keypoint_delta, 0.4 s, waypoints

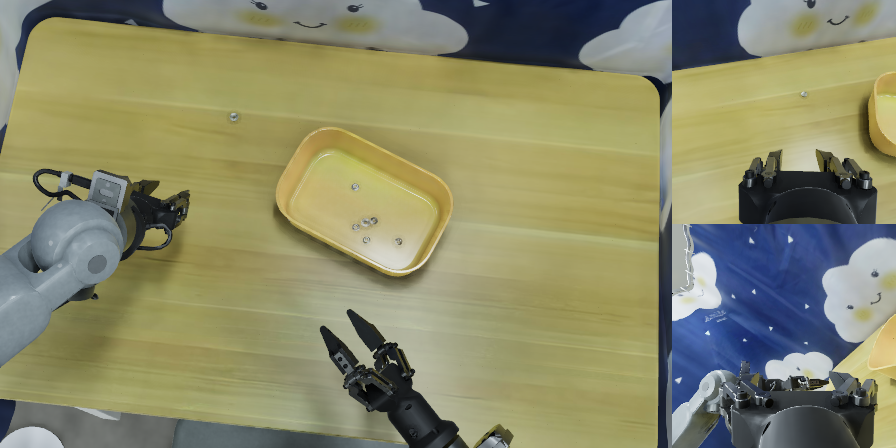R 2 1113 219, -62 -11 78, 36 84 40, 89. L -229 1224 427, 19 82 55, 95 -1 -31, 45. Camera 1333, 0 96 29, 100 0 0

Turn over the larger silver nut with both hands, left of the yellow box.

R500500500 L549533589474515484504514473
